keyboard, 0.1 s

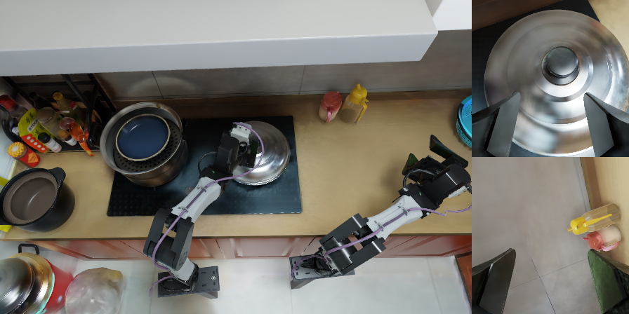R 534 862 456, 45 31 84, -31 94 -18, 86. L -18 984 537, 37 45 81, 92 -3 -40, 74. Camera 1152, -4 89 46, 100 5 0

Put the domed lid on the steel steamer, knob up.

L> d1 f1
